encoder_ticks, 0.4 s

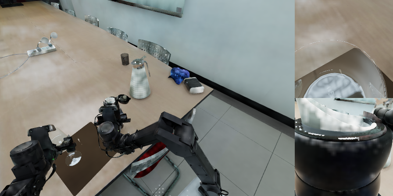R joints 33 123 73 48 65 0, 516 -157 165, 85 -53 -5, -53 -85 1, 66. L joints -22 101 74 2 0 1, 492 103 192, 83 -34 -45, -38 -93 0, 74. Camera 43 -5 696, 57 -45 -69, -62 -78 0
2426,3449,2880,2598,2793,2052,66,1795,3201,2889,2069,2045,2054,74

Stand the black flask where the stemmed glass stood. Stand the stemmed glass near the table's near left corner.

2435,3402,2794,2646,2615,2038,25,1843,3112,2786,2081,2087,2072,33
